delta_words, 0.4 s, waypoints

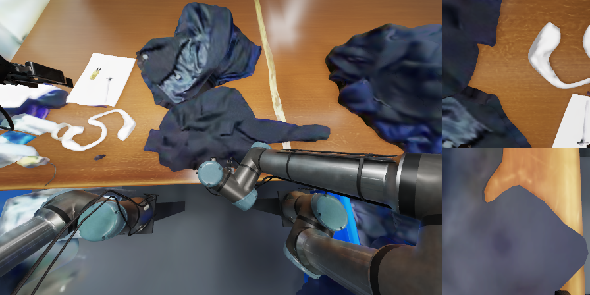R -17 723 128, 1 98 17, -2 17 -98, 46. L -446 322 297, 0 88 48, -100 2 -4, 88. Camera 744, 3 94 34, 100 -3 0

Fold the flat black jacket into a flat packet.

R left 2 up 4 tipleft 1 close 40
